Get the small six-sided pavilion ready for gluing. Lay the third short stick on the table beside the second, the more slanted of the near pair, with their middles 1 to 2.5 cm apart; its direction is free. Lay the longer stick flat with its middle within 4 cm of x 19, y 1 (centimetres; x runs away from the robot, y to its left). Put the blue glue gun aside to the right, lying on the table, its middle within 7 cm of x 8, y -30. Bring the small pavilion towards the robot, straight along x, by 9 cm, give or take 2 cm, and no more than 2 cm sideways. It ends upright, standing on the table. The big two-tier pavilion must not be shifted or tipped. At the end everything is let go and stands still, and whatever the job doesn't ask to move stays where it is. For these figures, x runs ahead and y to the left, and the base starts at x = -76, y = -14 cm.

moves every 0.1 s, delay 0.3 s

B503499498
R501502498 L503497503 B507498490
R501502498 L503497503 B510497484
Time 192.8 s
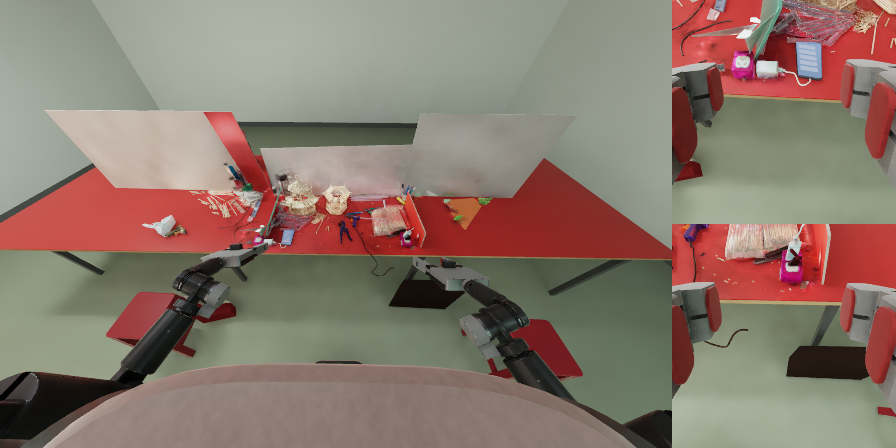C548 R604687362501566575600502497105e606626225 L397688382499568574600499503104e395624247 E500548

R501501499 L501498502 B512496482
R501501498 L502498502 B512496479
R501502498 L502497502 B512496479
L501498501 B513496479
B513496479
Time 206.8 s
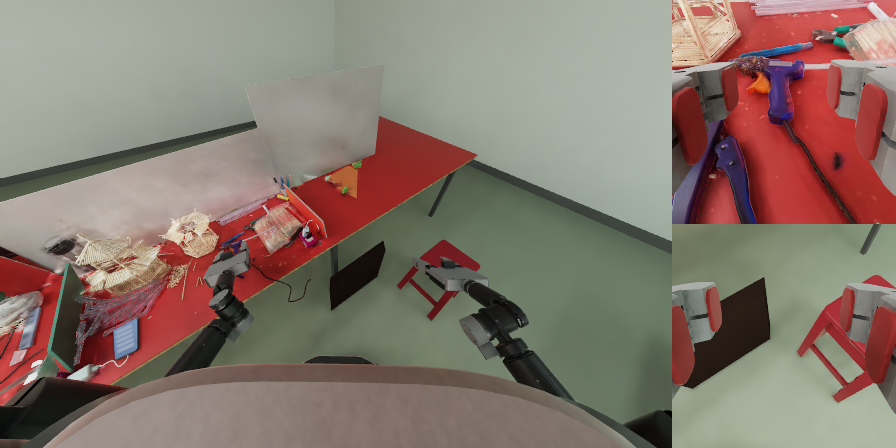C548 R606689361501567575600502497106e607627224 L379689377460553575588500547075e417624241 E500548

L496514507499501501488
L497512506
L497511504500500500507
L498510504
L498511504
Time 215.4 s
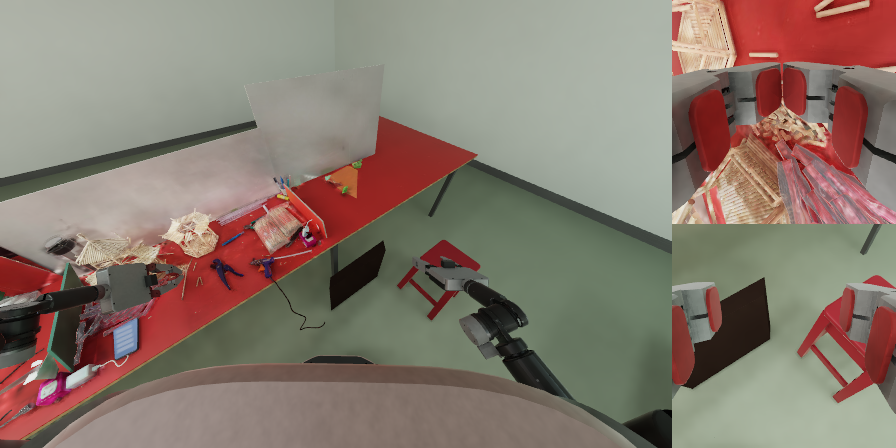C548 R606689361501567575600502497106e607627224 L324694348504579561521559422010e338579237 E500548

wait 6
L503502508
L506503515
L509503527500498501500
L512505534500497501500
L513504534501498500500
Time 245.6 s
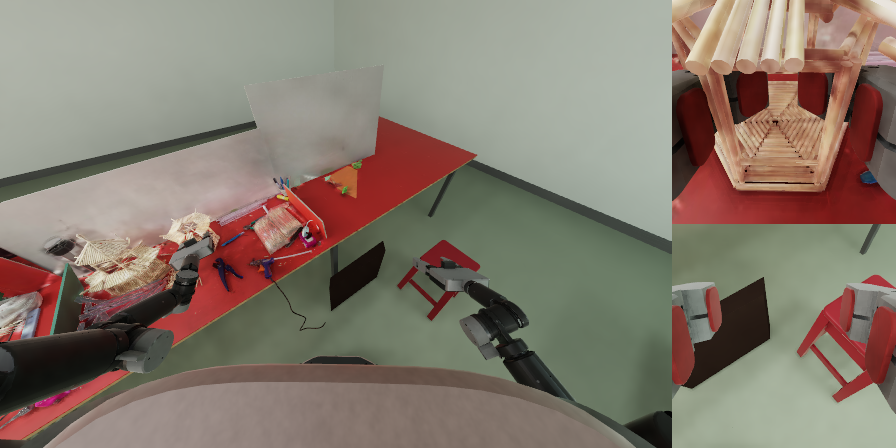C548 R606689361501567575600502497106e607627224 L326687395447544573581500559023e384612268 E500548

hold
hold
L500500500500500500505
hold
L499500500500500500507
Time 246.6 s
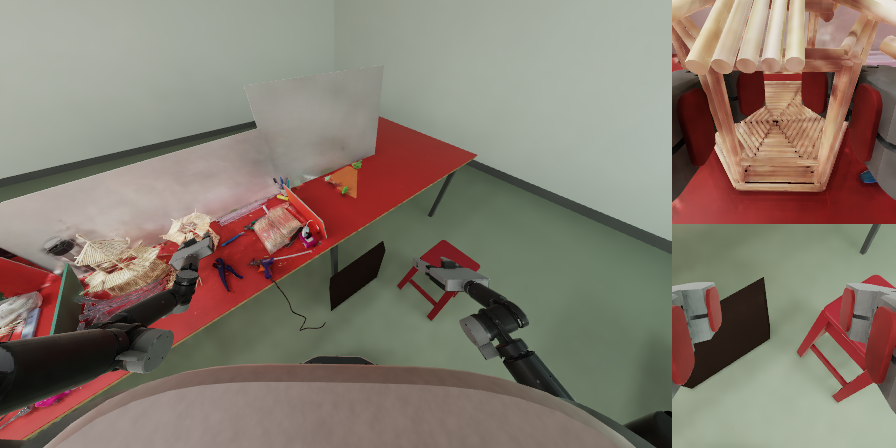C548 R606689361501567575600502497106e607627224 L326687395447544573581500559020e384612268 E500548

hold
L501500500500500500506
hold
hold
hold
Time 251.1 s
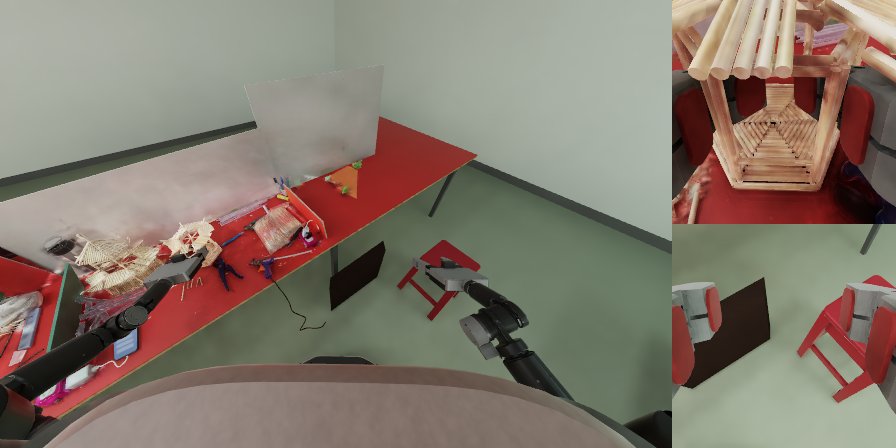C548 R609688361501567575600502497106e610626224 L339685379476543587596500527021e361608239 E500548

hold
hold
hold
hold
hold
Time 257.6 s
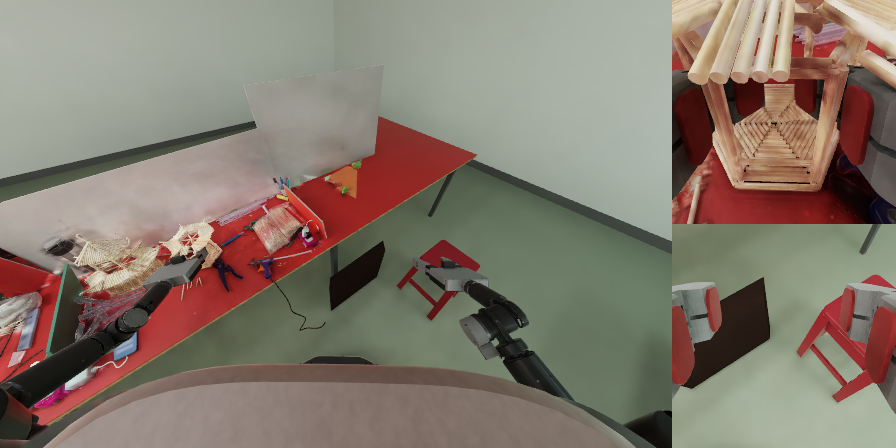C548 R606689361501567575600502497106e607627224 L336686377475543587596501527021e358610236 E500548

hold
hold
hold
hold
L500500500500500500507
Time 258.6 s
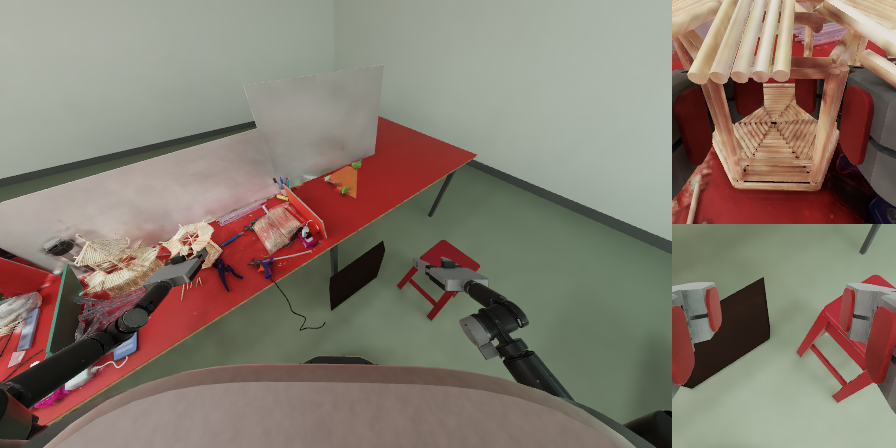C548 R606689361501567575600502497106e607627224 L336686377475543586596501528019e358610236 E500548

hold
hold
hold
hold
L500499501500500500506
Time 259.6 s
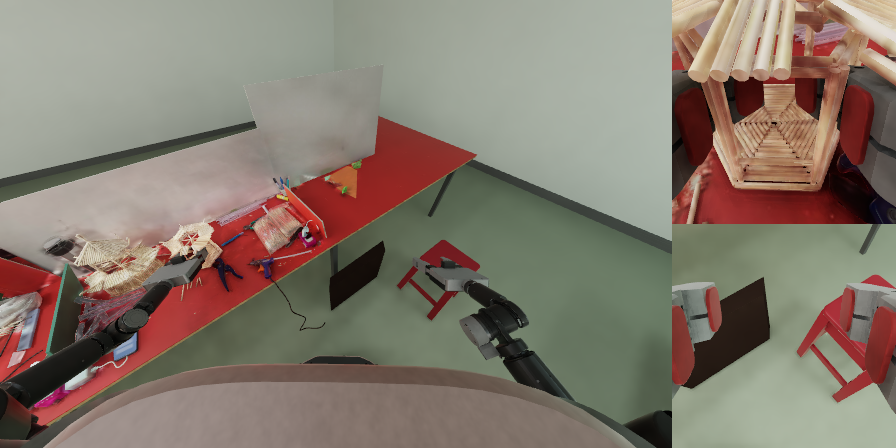C548 R606689361501567575600502497106e607627224 L336686377475543587596500528019e358610236 E500548

hold
hold
hold
hold
hold
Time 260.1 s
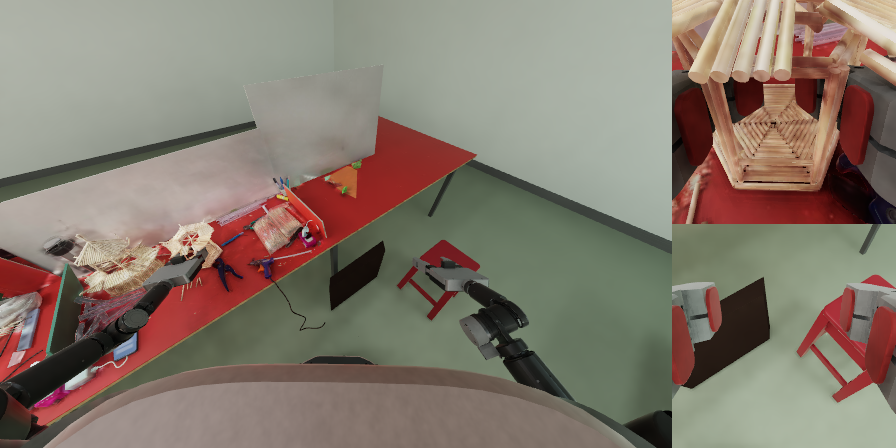C548 R606689361501567575600502497106e607627224 L336686377475543587596500528020e358610236 E500548

hold
L500500500500500500505
hold
hold
hold
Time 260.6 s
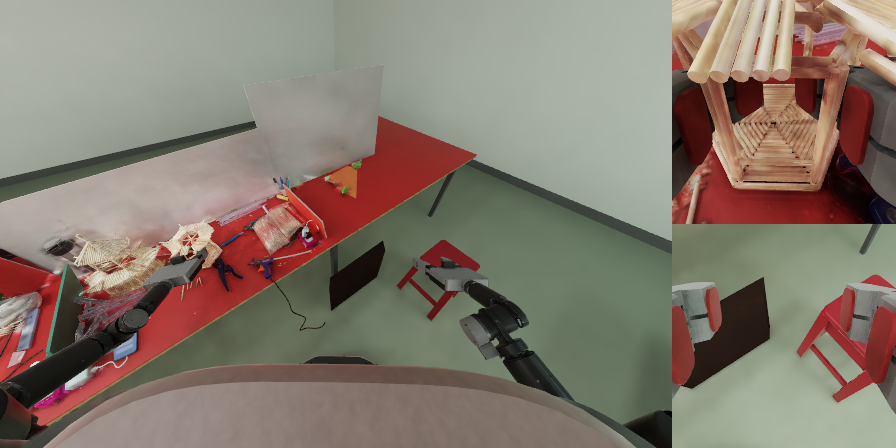C548 R606689361501567575600502497106e607627224 L336686377475543587596501528020e358610236 E500548

hold
L500500500500500500505
hold
hold
hold
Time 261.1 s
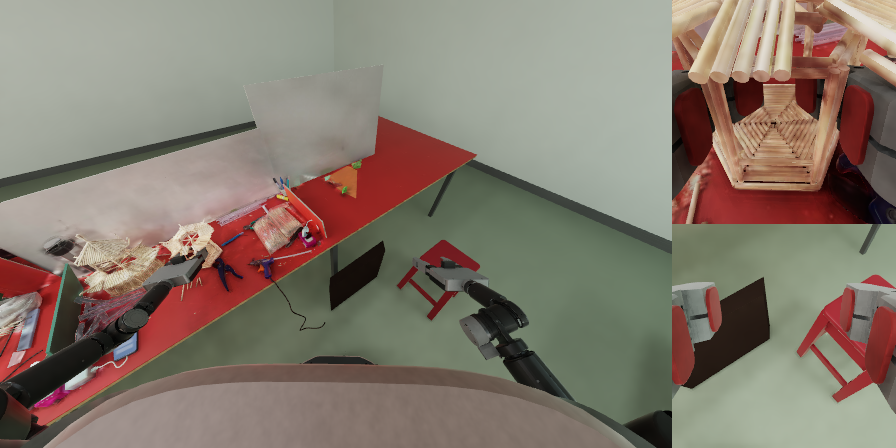C548 R606689361501567575600502497106e607627224 L336686377475543587596500528020e358610236 E500548

hold
L500501500500501500505
hold
Le503503498
Le504504497
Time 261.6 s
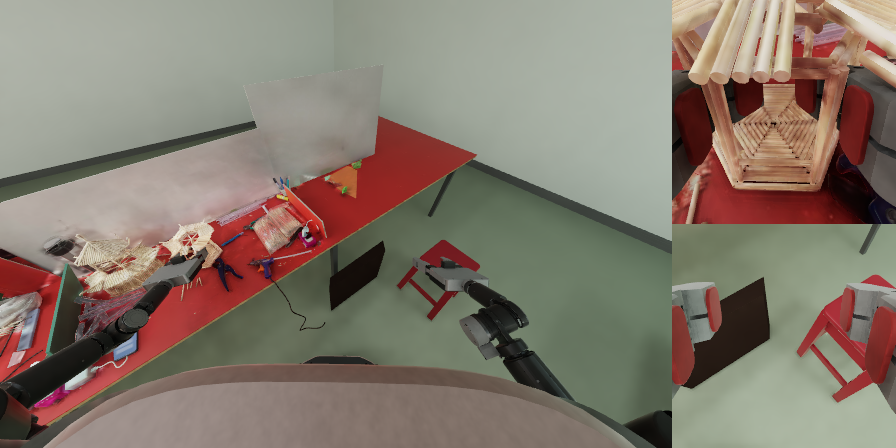C548 R606689361501567575600502497106e607627224 L337686377475543587596499528019e358610236 E500548

hold
L500500500500500500505
hold
hold
hold
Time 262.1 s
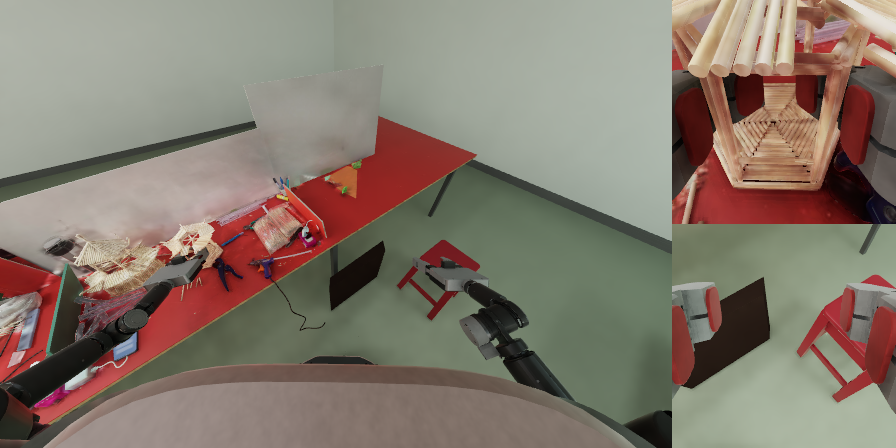C548 R606689361501567575600502497106e607627224 L337686377476543587596500527019e359610236 E500548

hold
L500500500500500500506
hold
hold
hold
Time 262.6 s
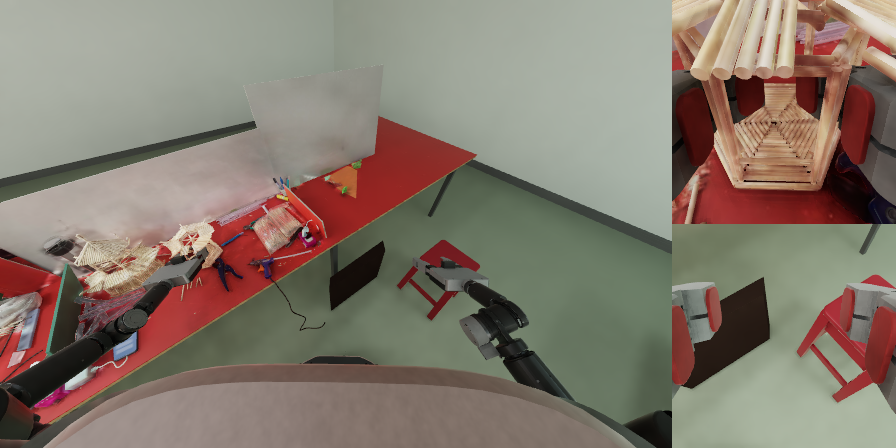C548 R606689361501567575600502497106e607627224 L337686377476543587596500527020e359610236 E500548

hold
L500500500500500500505
hold
hold
hold
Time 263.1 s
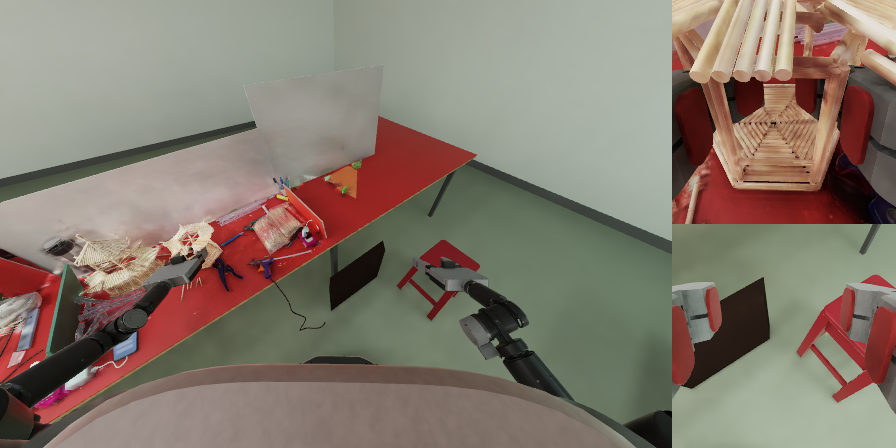C548 R606689361501567575600502497106e607627224 L337685377476543587596500527017e359610236 E500548

hold
L499499500500500500506
hold
hold
hold
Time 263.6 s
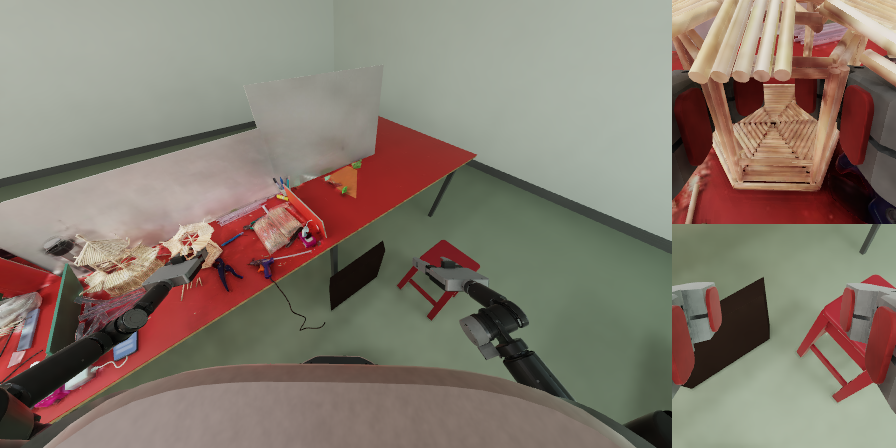C548 R606689361501567575600502497106e607627224 L337685377476543587596500527017e359610236 E500548

hold
L500500500500500500506
hold
hold
hold
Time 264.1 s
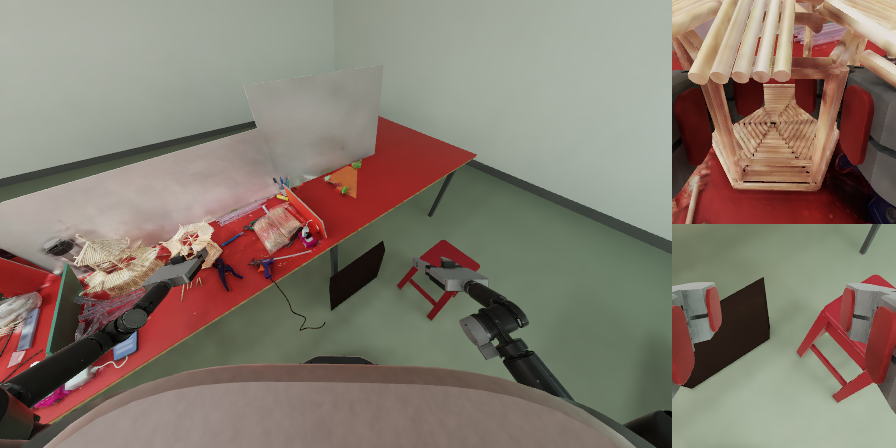C548 R606689361501567575600502497106e607627224 L337685377476543587596500527017e359610236 E500548

hold
L500500500500500500505
hold
hold
hold
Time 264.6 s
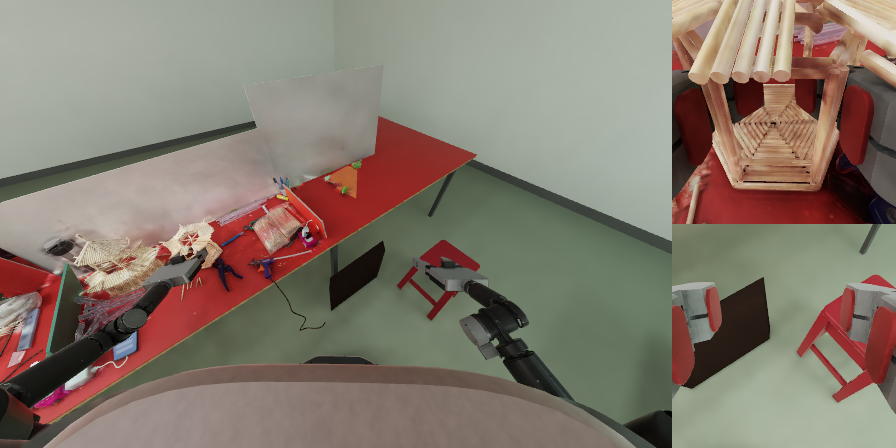C548 R606689361501567575600502497106e607627224 L337686377476543587596500527020e359610236 E500548

hold
L500499500500500500527
L500500499500500500521
L500500499500499500529
L500500499500499500521
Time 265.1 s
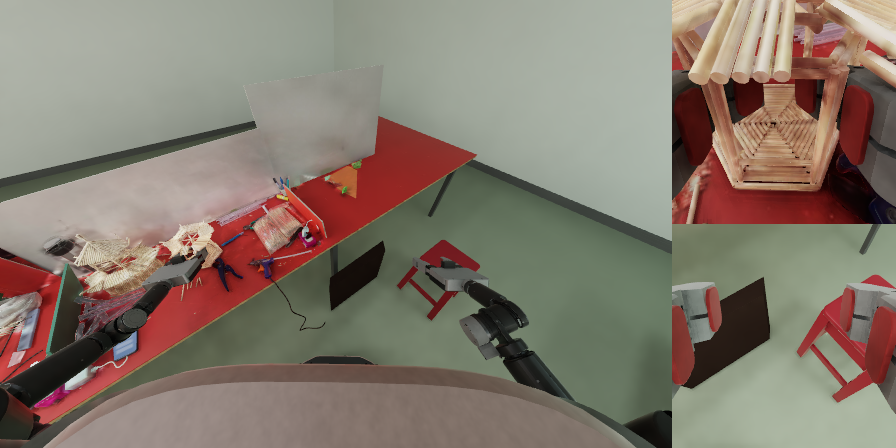C548 R606689361501567575600502497106e607627224 L337686377476544587596501527036e359610236 E500548

L500500499500500500529e496497501
L500500499500500500521e494496502
L501501496500500500516
L502501494500500500508
L502501490500500500508
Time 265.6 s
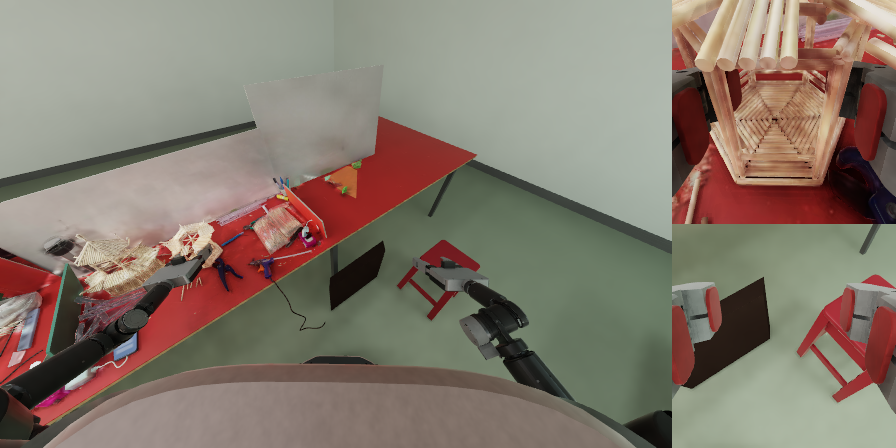C548 R606689361501567575600502497106e607627224 L336686376475544586596500527087e359611235 E500548

L503500487500500500505
L503501485500500500509
L503501484500499500507
L506500478
L508501472
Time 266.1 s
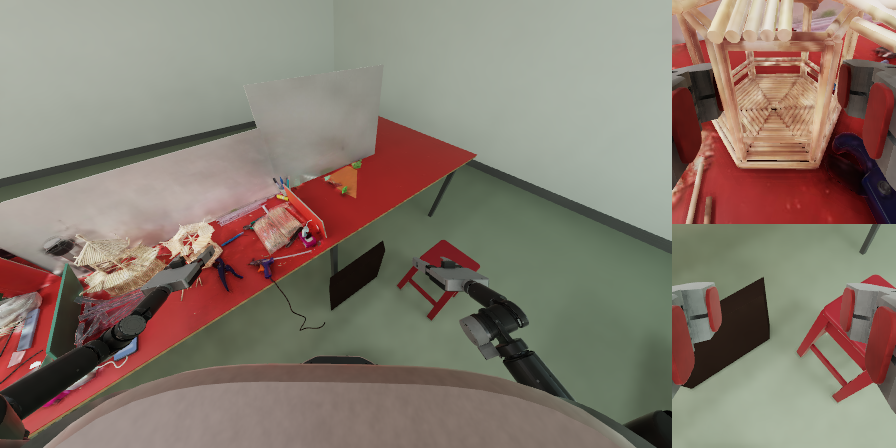C548 R606689361501567575600502497106e607627224 L339687370476544587596501527105e359611229 E500548

L508501469
L508499468
L509492466
L509487465
L507487472e500489471
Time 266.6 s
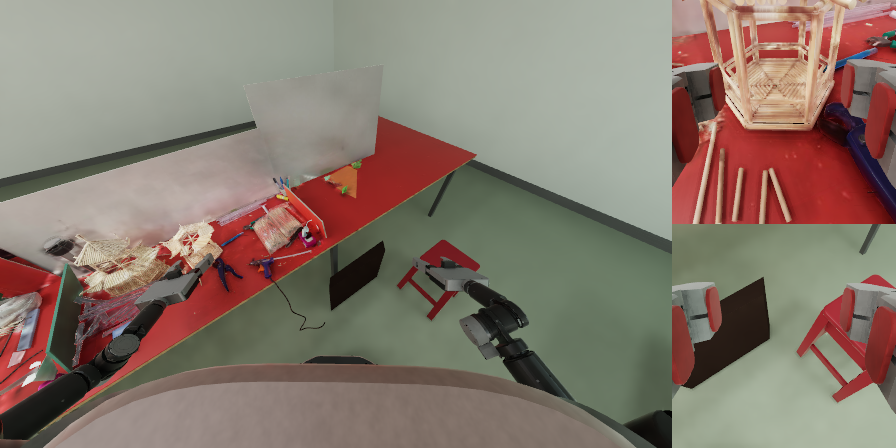C548 R606689361501567575600502497106e607627224 L343685356475544587596501527106e361610215 E500548

L505490479e499489479
L504496488
L501501495
L501503499
L501502499
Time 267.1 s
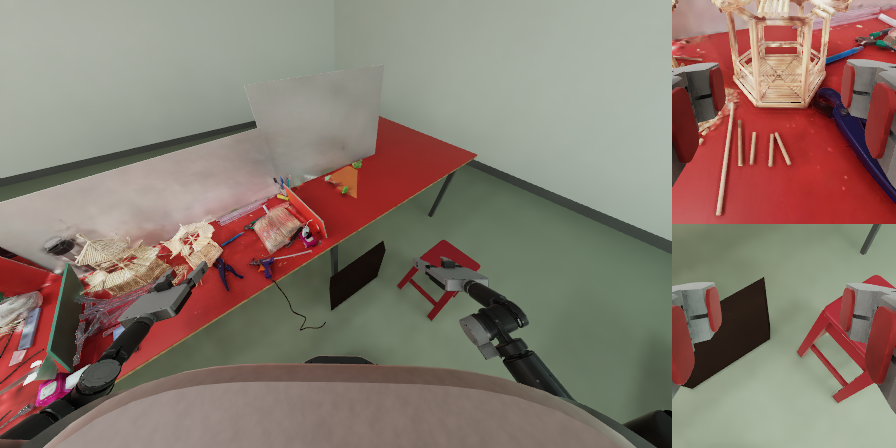C548 R609688361501567575600502497106e610626224 L349678346475543587596501527106e365606205 E500548

L500502499
L500502499
hold
hold
hold
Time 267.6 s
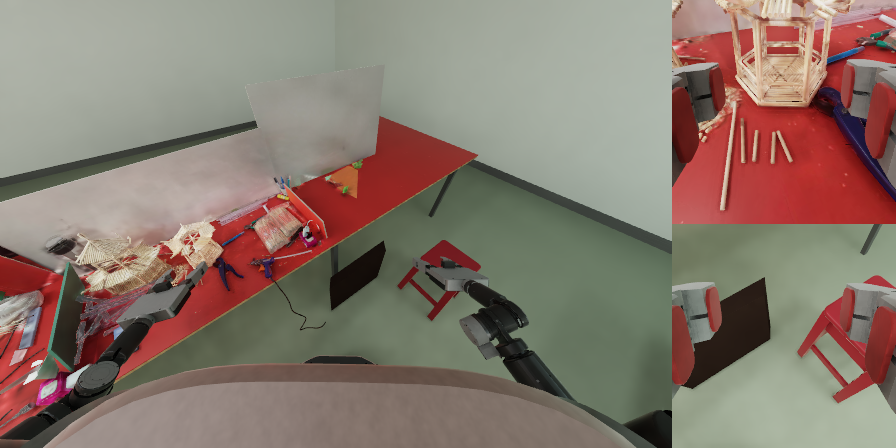C548 R609688361501567575600502497106e610626224 L348678346475544586596501528106e365606204 E500548

hold
hold
hold
hold
hold
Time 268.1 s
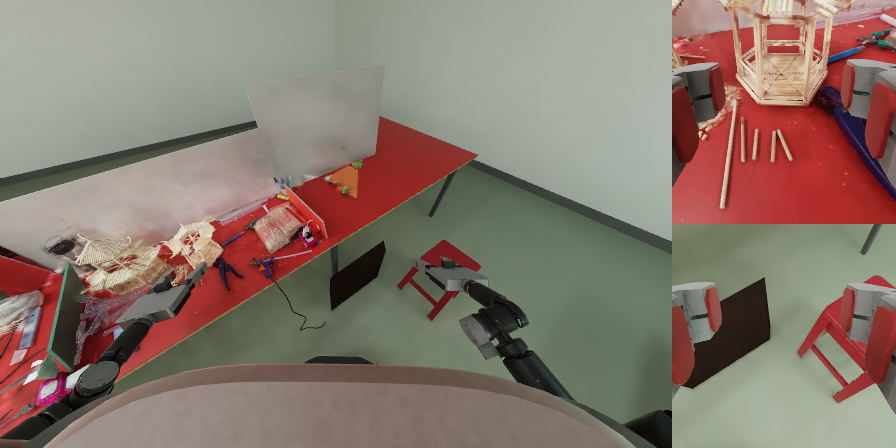C548 R609688361501567575600502497106e610626224 L348678346475544586596500528106e365606204 E500548

hold
hold
hold
hold
hold
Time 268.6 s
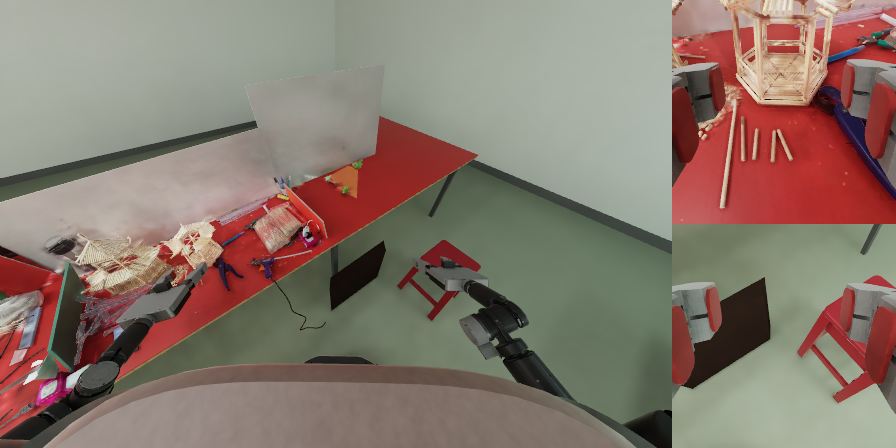C548 R609688361501567575600502497106e610626224 L348678346475544586596500528106e365606204 E500548

hold
hold
hold
hold
hold
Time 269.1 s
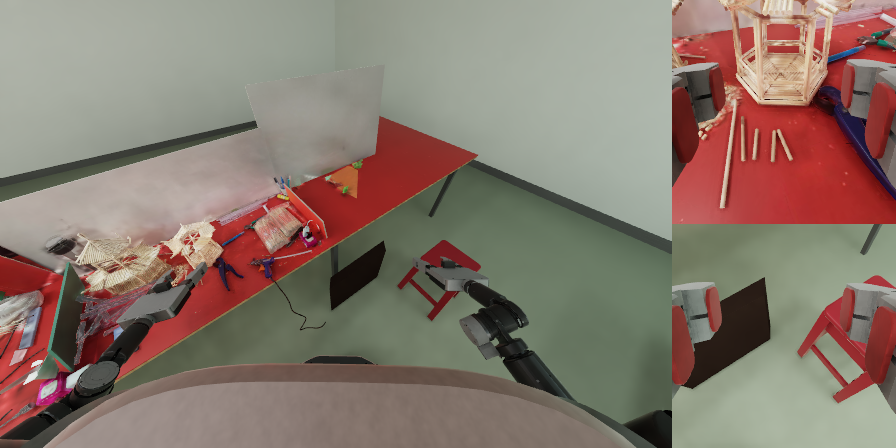C548 R609688361501567575600502497106e610626224 L348678346475544586596500528106e365606204 E500548

done
